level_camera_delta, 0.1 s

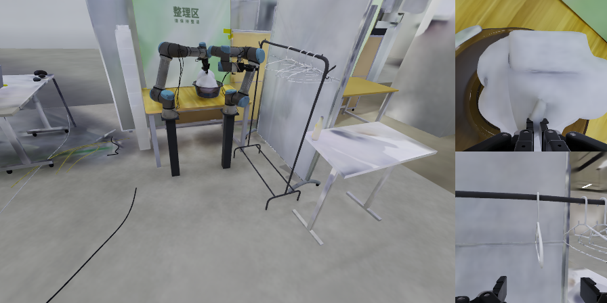R 266 354 1806, 100 -1 9, 9 0 -100, 87. L -207 578 2521, 15 97 21, 55 -25 80, 10. Camera 1577, 3 55 83, 100 -6 0

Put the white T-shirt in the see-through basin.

R500500500500500500500 L500548500500500500490
